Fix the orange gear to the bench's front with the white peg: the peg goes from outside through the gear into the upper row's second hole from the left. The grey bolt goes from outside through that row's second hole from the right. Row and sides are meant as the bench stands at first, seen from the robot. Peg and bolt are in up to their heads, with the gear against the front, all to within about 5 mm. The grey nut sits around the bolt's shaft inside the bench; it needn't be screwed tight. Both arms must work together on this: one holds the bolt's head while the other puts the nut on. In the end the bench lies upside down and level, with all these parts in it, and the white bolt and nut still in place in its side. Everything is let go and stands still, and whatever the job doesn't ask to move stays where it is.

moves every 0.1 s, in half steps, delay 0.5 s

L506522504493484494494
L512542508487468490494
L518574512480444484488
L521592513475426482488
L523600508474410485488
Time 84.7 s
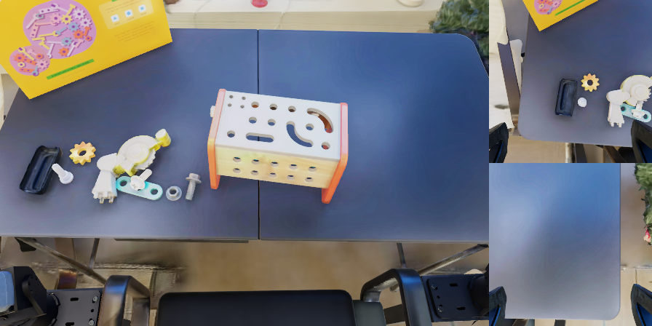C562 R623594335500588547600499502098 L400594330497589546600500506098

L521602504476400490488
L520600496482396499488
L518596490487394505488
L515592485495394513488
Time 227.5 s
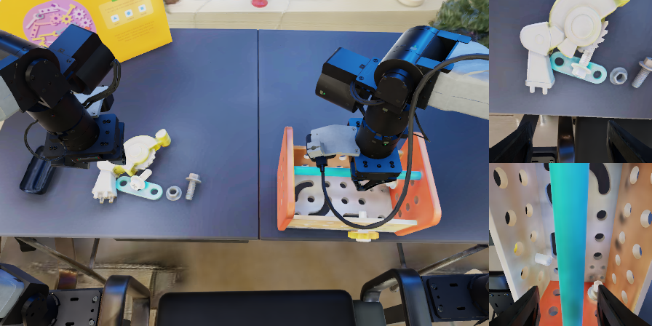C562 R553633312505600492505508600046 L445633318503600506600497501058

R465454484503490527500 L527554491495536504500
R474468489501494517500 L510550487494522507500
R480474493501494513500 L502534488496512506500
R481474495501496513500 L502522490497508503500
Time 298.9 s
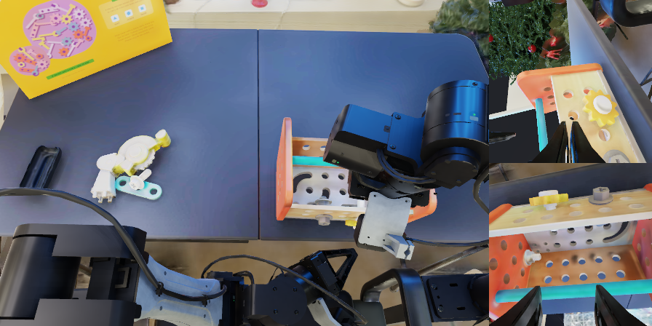C562 R553625303506595531402501518043 L550645280586517548479598504006

L500510500
L500512500
L500510500
L500510500
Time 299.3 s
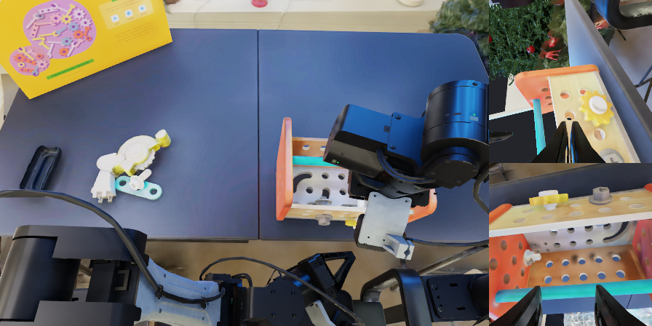C562 R553625303506595531402501518043 L549645279586517547479598504006

L500508500
L500504500
hold
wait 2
L500500500501500502540
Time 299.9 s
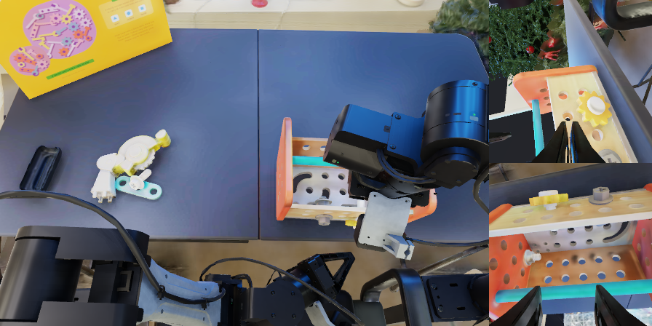C562 R553625303506595531402501518043 L549646279586517547478598504006

L500500500501500502540
L500500500500500500523
L500498500500500500505
hold
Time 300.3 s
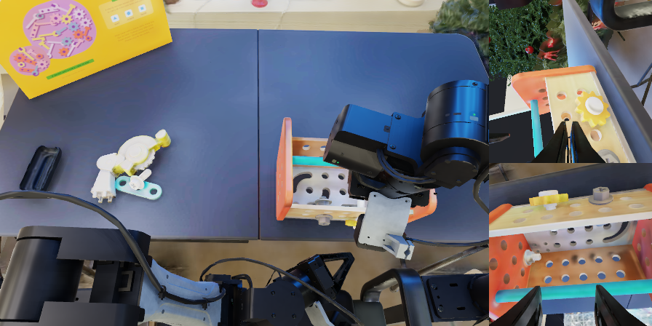C562 R553625303506595531402501518043 L549647279586518547478597504006

hold
hold
hold
hold
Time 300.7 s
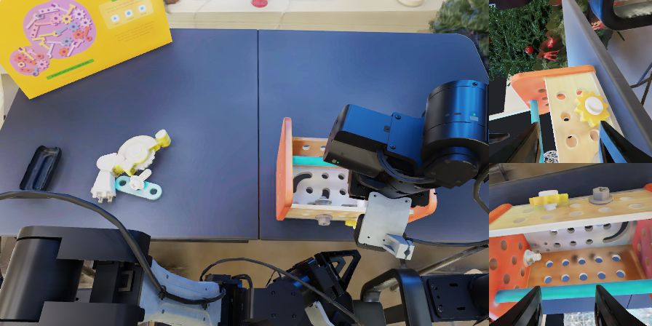C562 R553625303506595531402501518043 L549647279586518547478597504049

hold
hold
hold
hold
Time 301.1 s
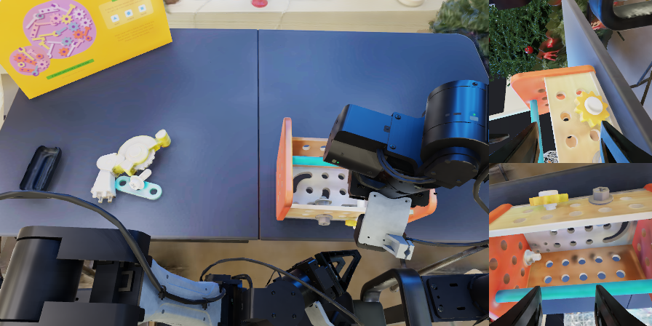C562 R553625303506595531402501518043 L549647279586518547478597504049

hold
hold
hold
hold
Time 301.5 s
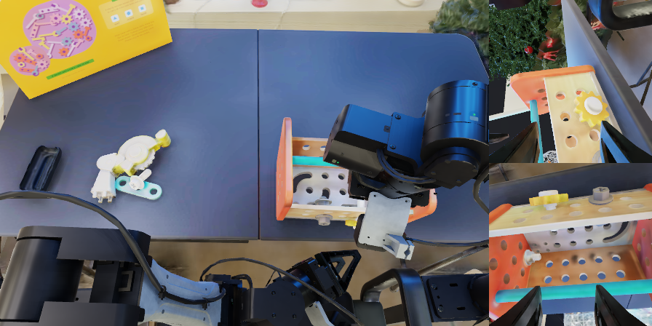C562 R553625303506595531402501518043 L549647279586518547478597504049

hold
hold
hold
hold
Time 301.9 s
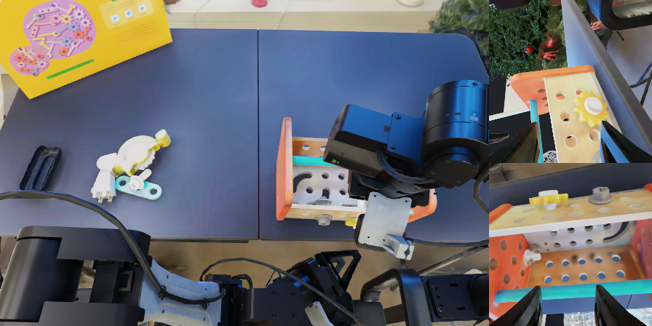C562 R553625303506595531402501518043 L549647279586518547478597504049

done
